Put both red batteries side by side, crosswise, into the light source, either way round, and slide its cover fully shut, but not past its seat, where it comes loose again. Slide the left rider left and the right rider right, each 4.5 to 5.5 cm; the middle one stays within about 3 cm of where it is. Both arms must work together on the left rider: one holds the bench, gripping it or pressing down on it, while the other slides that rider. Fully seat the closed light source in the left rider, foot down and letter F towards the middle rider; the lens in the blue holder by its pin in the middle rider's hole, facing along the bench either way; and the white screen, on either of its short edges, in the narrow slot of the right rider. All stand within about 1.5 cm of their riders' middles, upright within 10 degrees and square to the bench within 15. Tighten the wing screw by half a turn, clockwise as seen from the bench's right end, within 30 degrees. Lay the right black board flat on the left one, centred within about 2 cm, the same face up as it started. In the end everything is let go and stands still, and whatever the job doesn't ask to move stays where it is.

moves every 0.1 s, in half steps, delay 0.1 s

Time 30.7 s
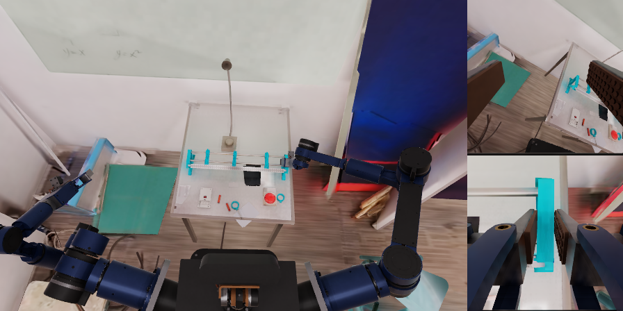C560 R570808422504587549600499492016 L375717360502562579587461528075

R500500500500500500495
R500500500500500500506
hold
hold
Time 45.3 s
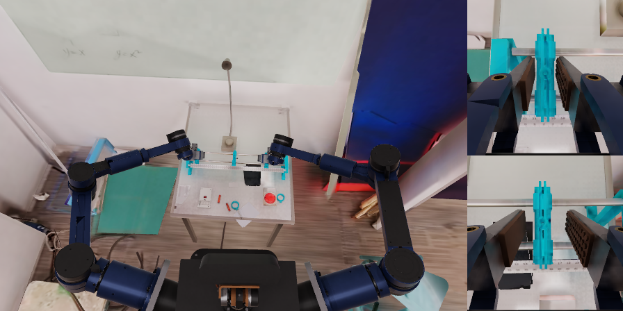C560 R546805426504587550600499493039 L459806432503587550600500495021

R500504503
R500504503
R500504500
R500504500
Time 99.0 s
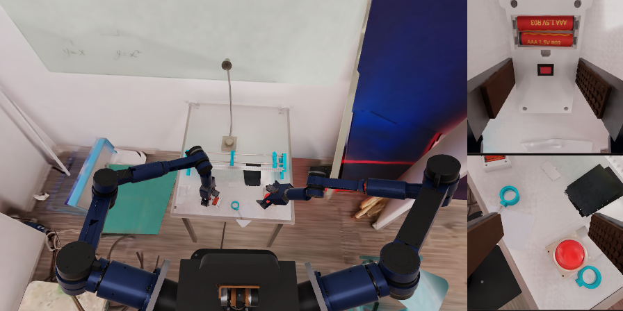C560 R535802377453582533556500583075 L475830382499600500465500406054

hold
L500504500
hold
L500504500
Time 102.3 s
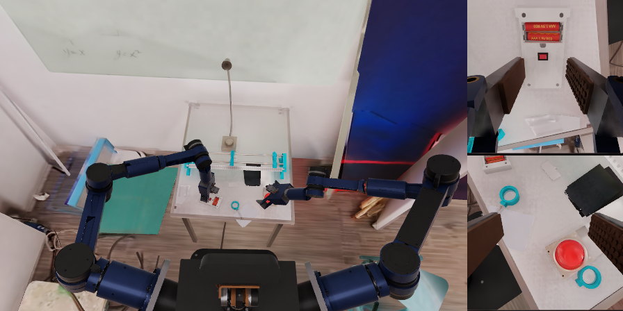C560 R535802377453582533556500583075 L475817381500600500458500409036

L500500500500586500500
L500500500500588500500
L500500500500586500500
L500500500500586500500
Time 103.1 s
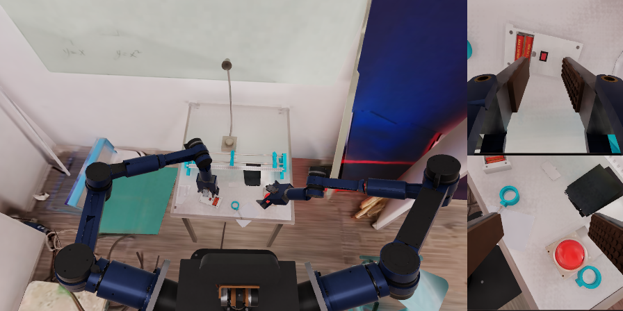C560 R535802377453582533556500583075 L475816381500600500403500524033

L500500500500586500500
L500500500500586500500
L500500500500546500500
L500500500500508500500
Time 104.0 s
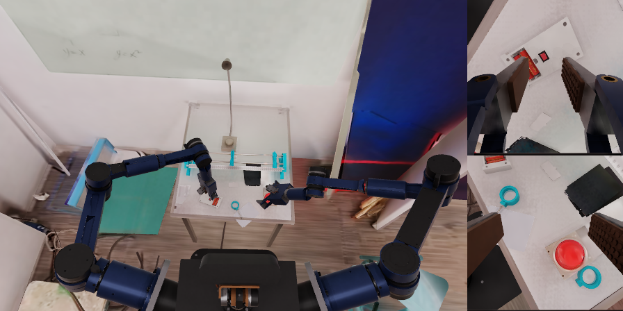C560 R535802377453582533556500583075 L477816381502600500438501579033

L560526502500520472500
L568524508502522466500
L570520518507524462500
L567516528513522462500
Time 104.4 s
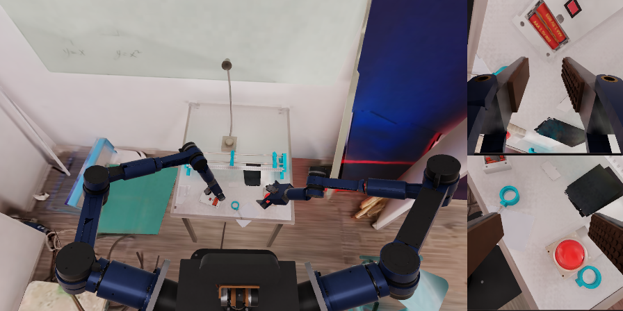C560 R535802377453582533556500583075 L491821383526597499455513588033

L561510539519516464500
L548506549521512468500
L533502555524510473500
L517502552522504479500
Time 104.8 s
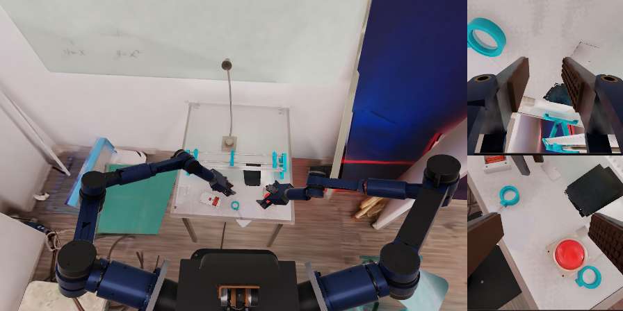C560 R535802377453582533556500583075 L504822392551585508471508595033

L509500540517502485500
L501500524511500493500
L499502507
hold
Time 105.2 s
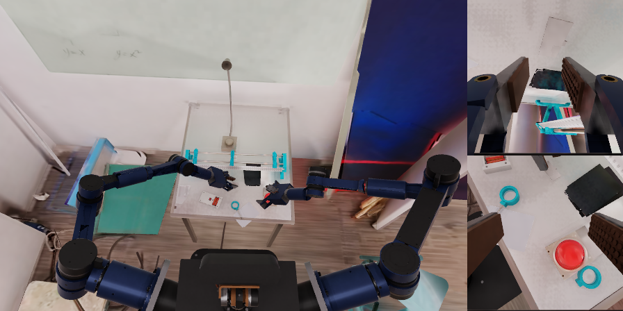C560 R535802377453582533556500583075 L506822400559579517472500596033

hold
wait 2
L499508504499504504500
L498522509498514516500
L499526507494522523500
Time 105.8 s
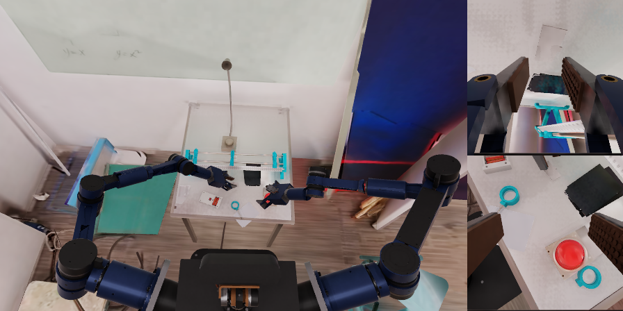C560 R535802377453582533556500583075 L504824400556581514475500597033

L503514502495518516500
L506502502498506506500
hold
hold
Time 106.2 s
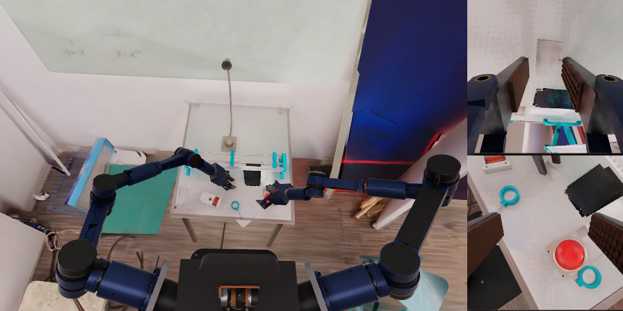C560 R535802377453582533556500583075 L504827401549587507484501599033

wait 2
L500502500
hold
L500504500
hold
L500504500
hold
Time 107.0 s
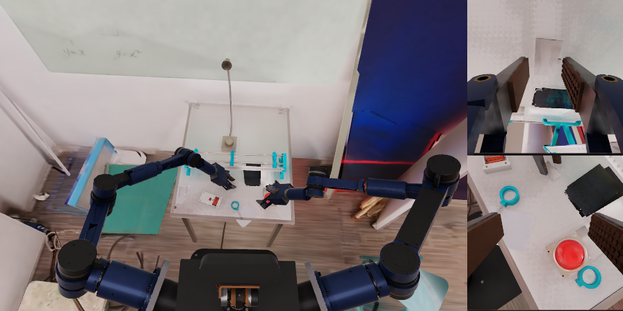C560 R535802377453582533556500583075 L505827401549587507484501599033

L500504500
hold
L500504500
hold
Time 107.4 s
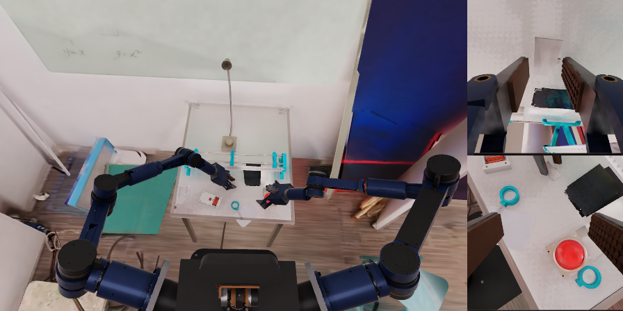C560 R535802377453582533556500583075 L505828402549587507484501599033

L500504500
hold
L500504500
hold
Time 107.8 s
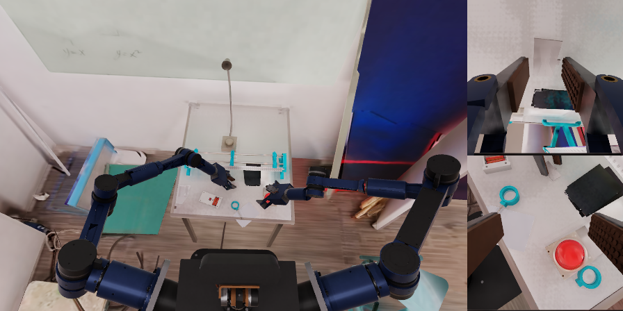C560 R535802377453582533556500583075 L505828402549587507484501599033

L498504499
hold
L500502500
L500500500
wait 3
L500502500500500500495
L500500500500500500495
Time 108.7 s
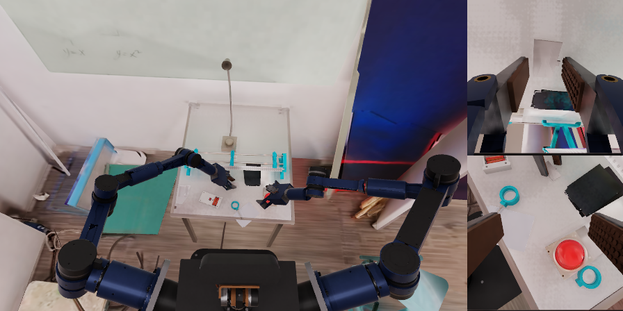C560 R535802377453582533556500583075 L505828402549587507484501599033

L500500500500500500495
L500500500500500500495
L500500500500500500495
L500500500500500500495
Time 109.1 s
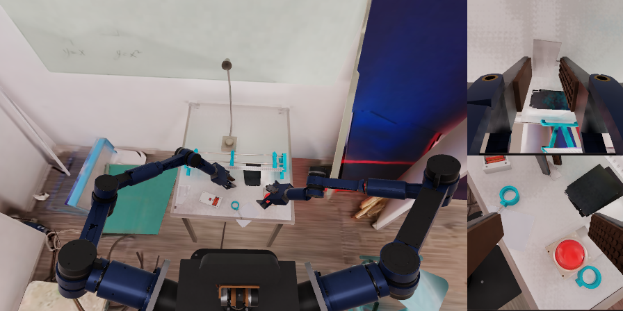C560 R535802377453582533556500583075 L505828402549587508484501599027

L500500500500500500495
L501502498500500500495
L501500498500500500495
L500500500500500500508
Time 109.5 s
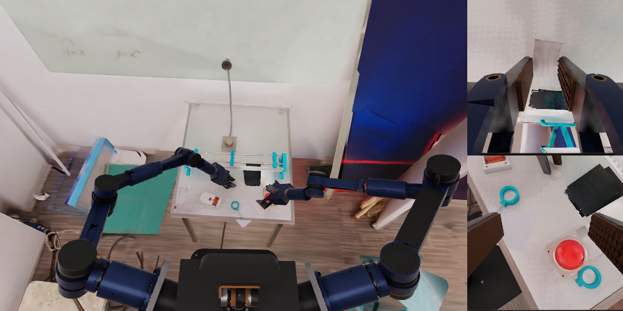C560 R535802377453582533556500583075 L505828403549587508484500599025

hold
hold
hold
L500494497
L500490497
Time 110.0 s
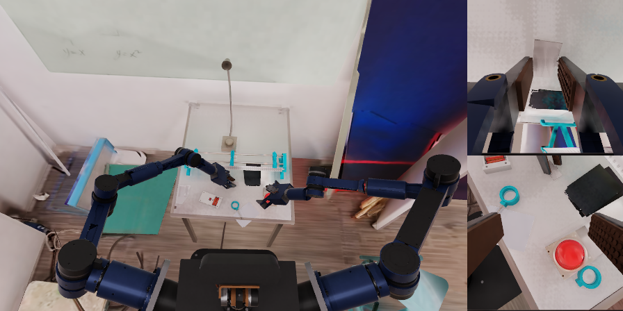C560 R535802377453582533556500583075 L505828402549587508484500599025

L500470487
L499452479
L499468489
L498490499
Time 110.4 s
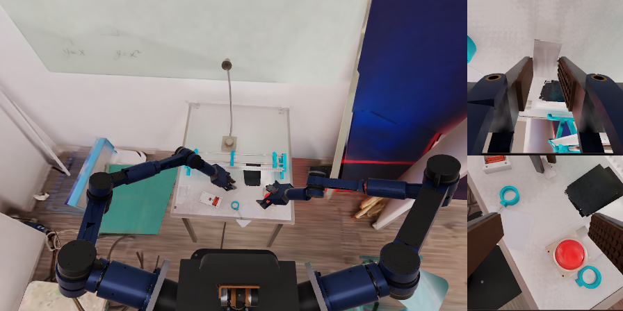C560 R535802377453582533556500583075 L505823398549587507484501599025

hold
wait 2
L493500492495486506500
L485500483488472511500
L485498480491470511500
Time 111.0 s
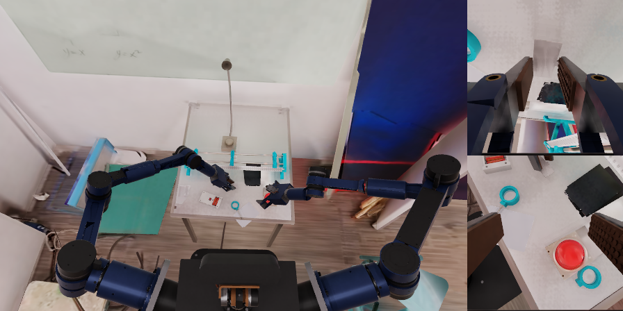C560 R535802377453582533556500583075 L503823396546589508476504597025

L485498480494470511500
L485498480494470511500
L485498480495468509500
L485498480498468509500
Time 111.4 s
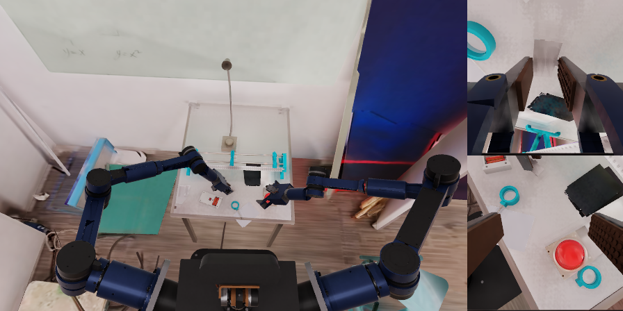C560 R535802377453582533556500583075 L500823392536593513452507587025

L486498479499468507500
L486496479502466507500
L483498479503466505500
L484498482503468502500
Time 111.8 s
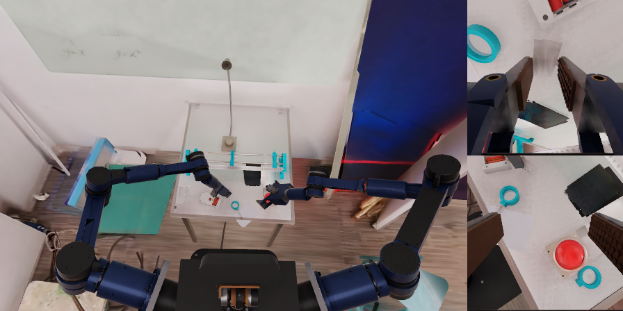C560 R535802377453582533556500583075 L495822388525594521429503571025

L486498479503470502500
L493498487503482502500
L494498488504484501500
L490500487504476498500
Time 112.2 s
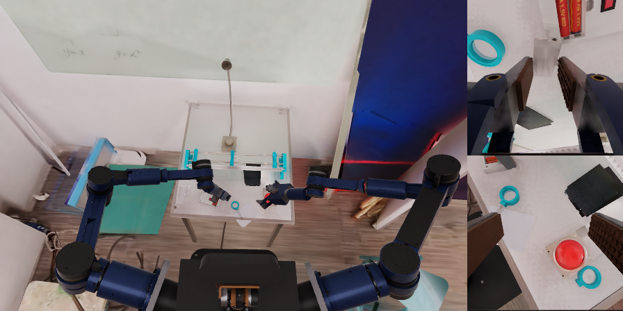C560 R535802377453582533556500583075 L493822385519594528417500555025

L493500487504480498500
L493500487506482499500
L493500487505482497500
L493500487505484497500
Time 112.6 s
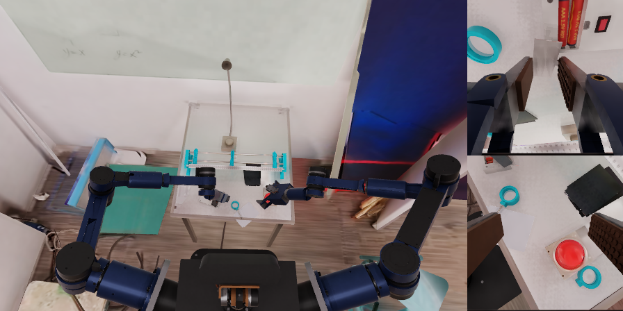C560 R535802377453582533556500583075 L491821383515593535409500541025

L492498491504486498500
L493498492504488498500
L496500492504488498500
L496500492502490497500
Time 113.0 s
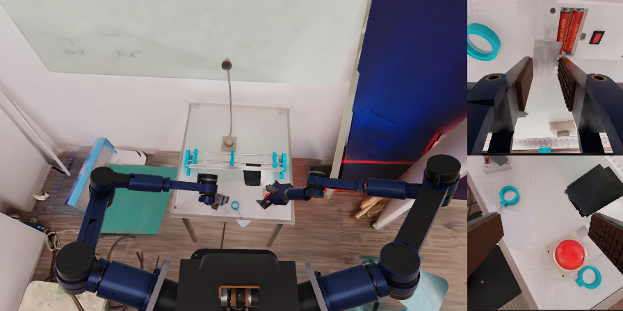C560 R535802377453582533556500583075 L490821381513591540405500530025

L496500492502492497500
L495500493504492498500
L497500495502492497500
L498500493501494498500
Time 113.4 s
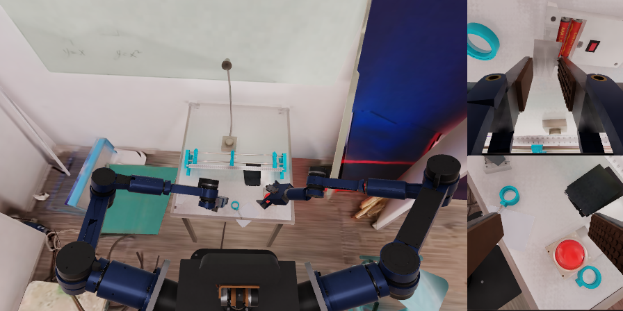C560 R535802377453582533556500583075 L489821380512590543403501523025

L497500495501494498500
L498500496502494497500
L498500496503496500500
L498500496501496498500
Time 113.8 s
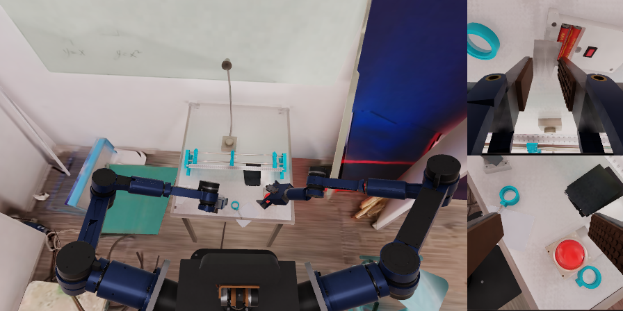C560 R535802377453582533556500583075 L488821379511589545402502519025

L498500496502494497500
L495500496502494497500
L498500496501496498500
L497500498501494498500
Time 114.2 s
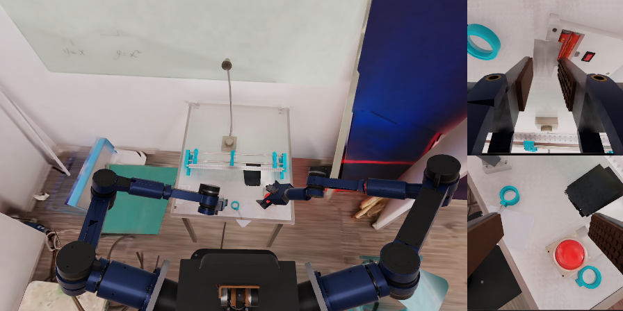C560 R535802377453582533556500583075 L488821378511588546401504515025

L498500496502494497500
L497500495503494500500
L498500496501496498500
L500500497
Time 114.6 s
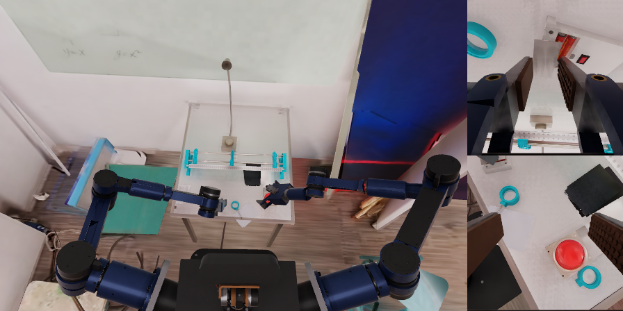C560 R535802377453582533556500583075 L487821377509587548401505511025

hold
hold
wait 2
L501508498500498500500
L501520496
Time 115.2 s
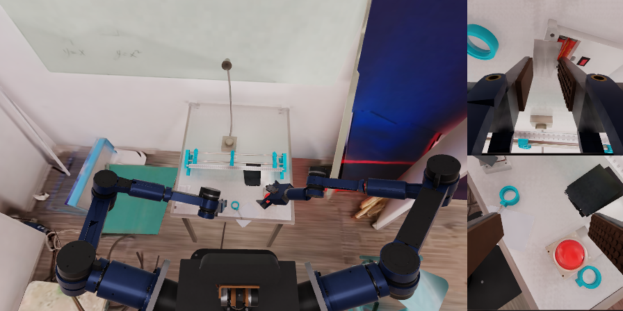C560 R535802377453582533556500583075 L487821377510587549401505510025

L501520496
L501512496
hold
hold
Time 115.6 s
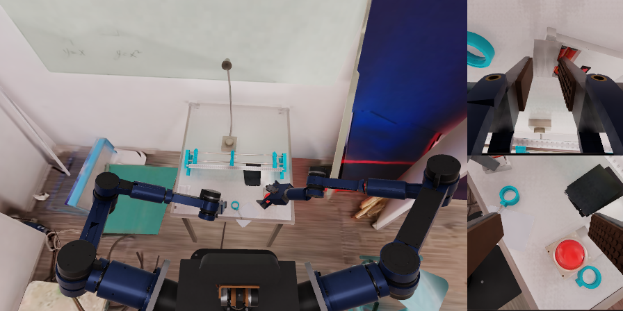C560 R535802377453582533556500583075 L487824376509587549401505510025

hold
hold
L501500498
L504500498
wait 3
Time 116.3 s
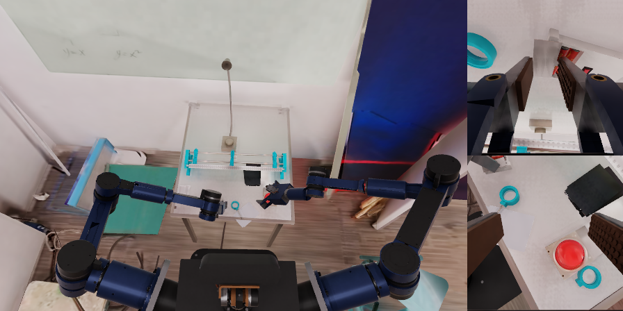C560 R535802377453582533556500583075 L487824376509587549401505510025

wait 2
L500502500500500500540
L500500500502500501540
L500500500500500500540
L501500498500500500521
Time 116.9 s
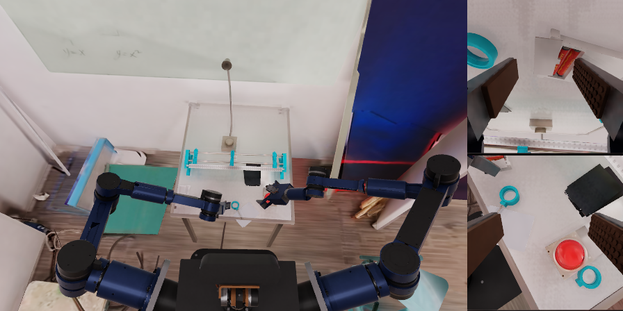C560 R535802377453582533556500583075 L488824376509587549401505510060

L499500502502500501509
hold
hold
hold
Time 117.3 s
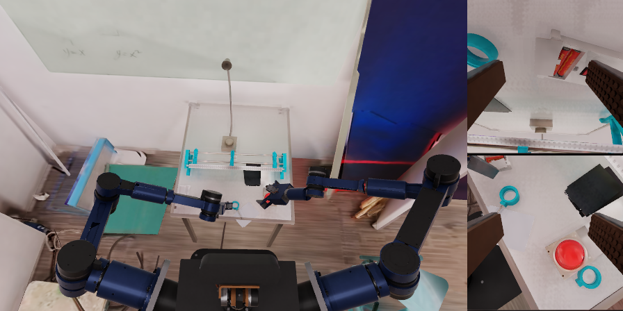C560 R535802377453582533556500583075 L488824376509587549401505510074

hold
L500462500
L500424500
L503412502
L499410504
L502450504505540522500
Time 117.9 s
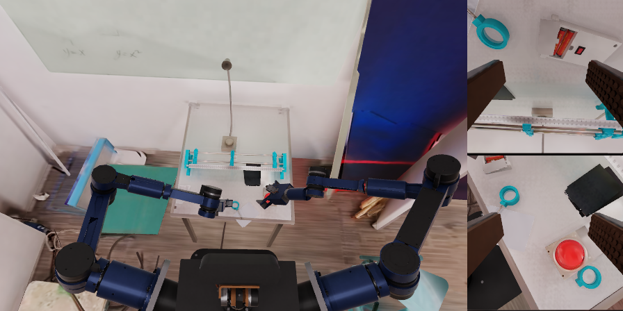C560 R535802377453582533556500583075 L488811375509587548401505510074

L502488504509580543500
L500500500510588549500
L498500499510588549500
L500500500510586549500
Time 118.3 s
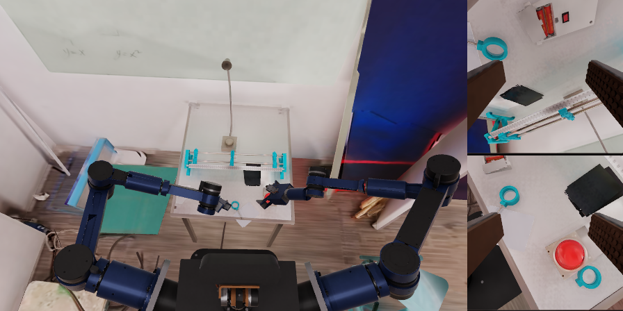C560 R535802377453582533556500583075 L488805376510587549425474561074

L500500500510588549500
L501500498510588549500
L500500500511586547500
L501500498510586549500
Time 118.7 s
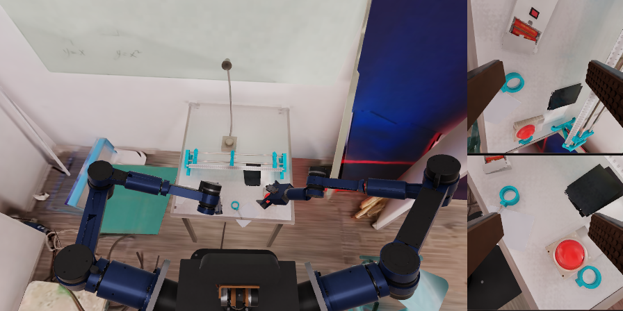C560 R535802377453582533556500583075 L487806376510587549495451587074

L500500500510586549500
L499500502506548525500
L499500502502508504500
hold
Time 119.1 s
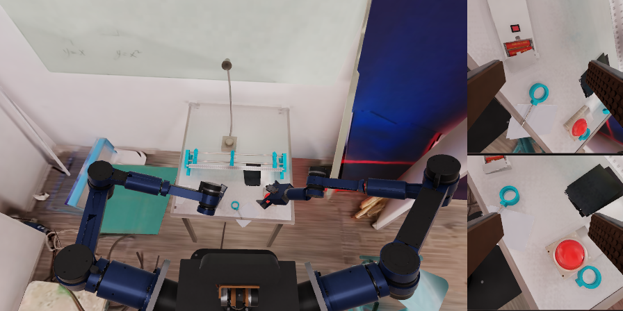C560 R535802377453582533556500583075 L487806376510587549548453574074

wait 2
L497504498497500500500
L488514493492500504500
L476528486485500509500
L466540478477500510500
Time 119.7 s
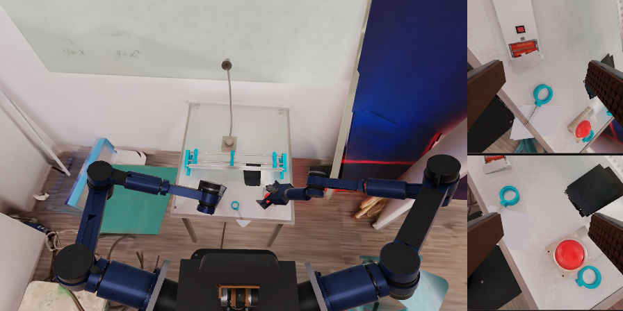C560 R535802377453582533556500583075 L485808374508589545549457576074

L460546470471500510500
L458548466467500509500
L461548459462500506500
L462544457459498500500
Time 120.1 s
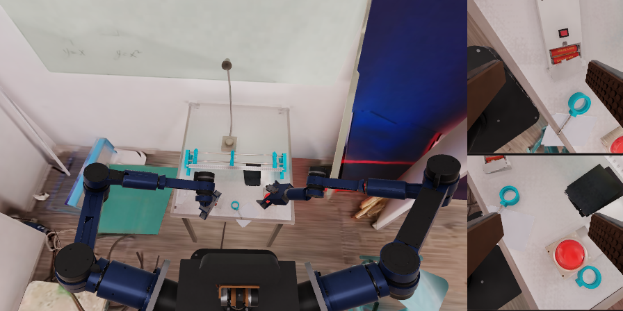C560 R535802377453582533556500583075 L477818367502597523553480582074

L471536459458498495500
L483526463458498489500
L492518475461494484500
L500512490466492478500
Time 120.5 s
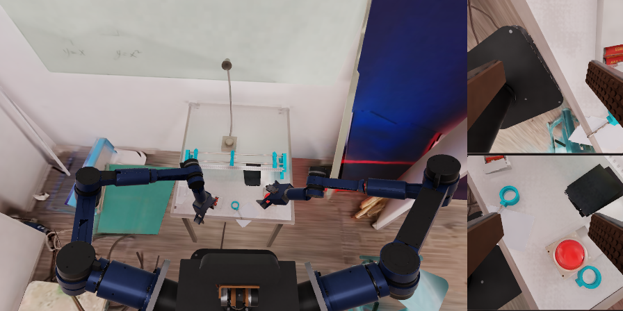C560 R535802377453582533556500583075 L473824358508599491553504585074

L505504507472490475500
L507498523476488473500
L505496542482486471500
L503492551490484471500
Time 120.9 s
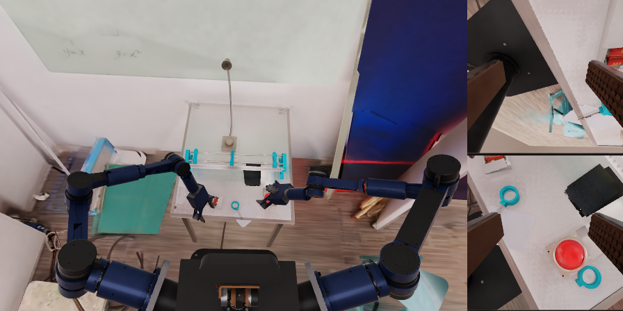C560 R535802377453582533556500583075 L475825360529592473549510587074

L497492562494484475500
L492492568497484478500
L487494564501486480500
L485496554502488484500
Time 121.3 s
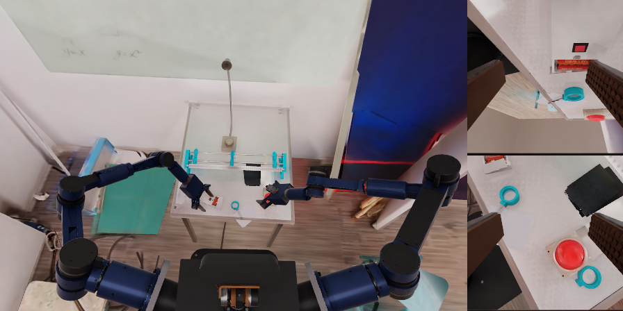C560 R535802377453582533556500583075 L475823374549583474541505591074

L486498543502490488500
L493498525501494496500
L497500507
hold
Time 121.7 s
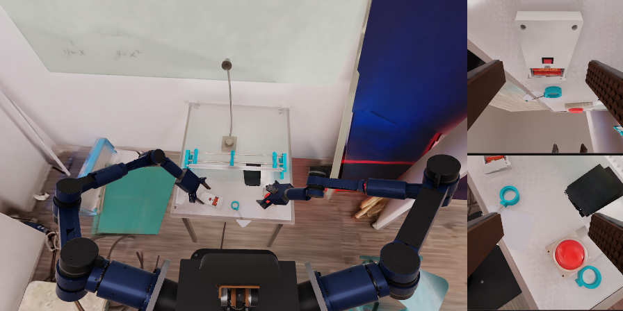C560 R535802377453582533556500583075 L472822381556580478536501593074

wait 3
L498514503
L494540508
L495546503
L498524499
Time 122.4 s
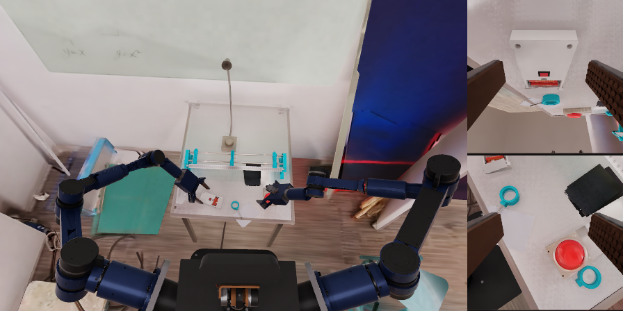C560 R535802377453582533556500583075 L471827383555580479535500594074

L501504498
hold
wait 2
R500500500500500500493 L500500500500500500493
R500500500500500500493 L500500500500500500493
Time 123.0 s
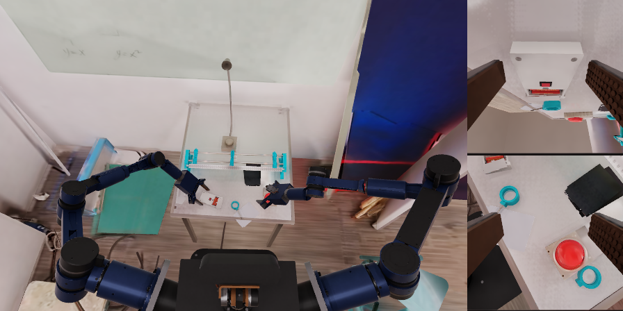C560 R535802377453582533556500583075 L471829382555580478535501594073

R500500500500500500487 L500500500500500500487
R500500500500500500487 L500500500500500500487
R500500500500500500487 L500500500500500500487
R500500500500500500487 L500500500500500500487
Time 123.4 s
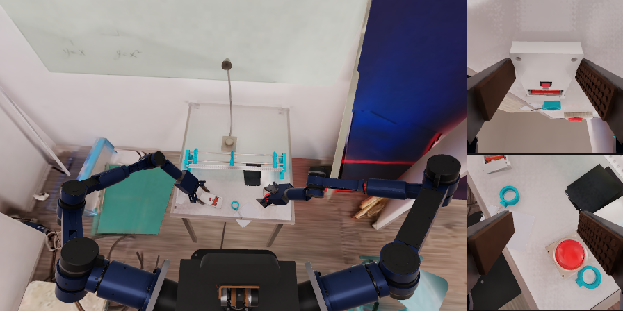C560 R535802377453582533556500583057 L471829382555580478535501594057

R500500500500500500487 L500500500500500500487
R500500500500500500487 L500500500500500500487
R500500500500500500487 L500500500500500500493
R500500500500500500487 L500500500500500500493
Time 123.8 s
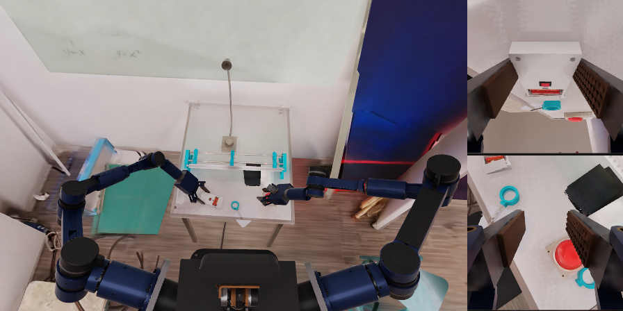C560 R535802377453582533556500583038 L471829382555580478535501594054

R500500500500500500487 L500500500500500500493
R500500500500500500492
hold
hold
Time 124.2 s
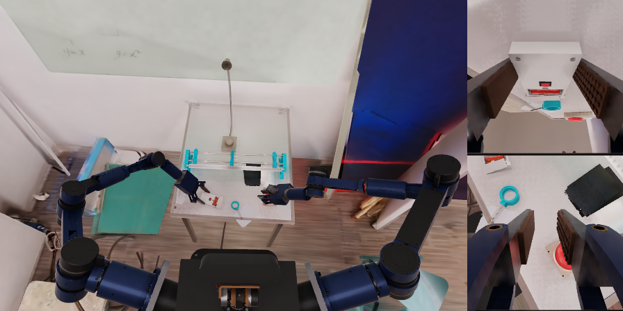C560 R535802377453582533556500583022 L471829382555580478535501594054

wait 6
R489504504500498500500
R463516514506494502500
R428530522509490507500
R400542520510486510500
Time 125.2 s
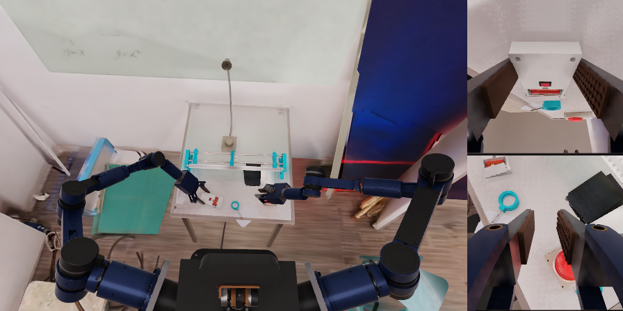C560 R530804380451580534554498584022 L471829382555580478535501594054

R377550509511484512500
R361552494511482512500
R359548477510480513500
R375540467508482512500
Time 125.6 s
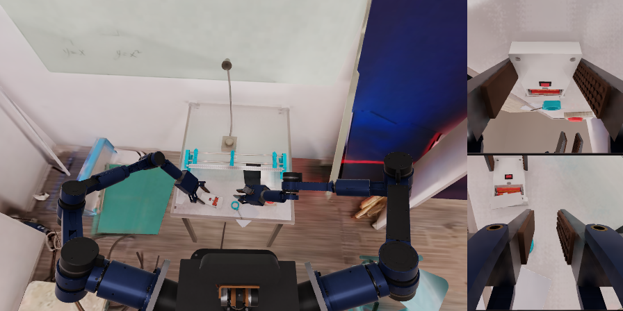C560 R504814382440572534544494590022 L471829382555580478535501594054

R399532466505486509500
R436518474502490507500
R476508486
R495502496
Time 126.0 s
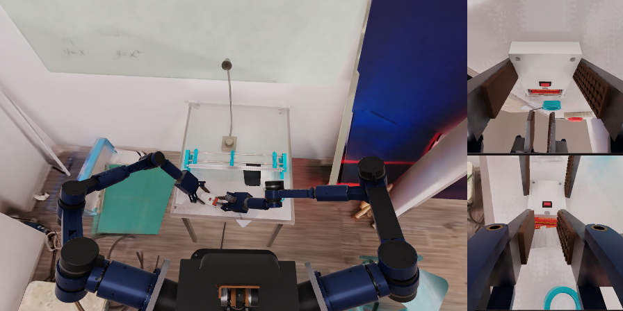C560 R485819376432567530535493593022 L471829382555580478535501594054

hold
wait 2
R500506500
R500516503
R499518504
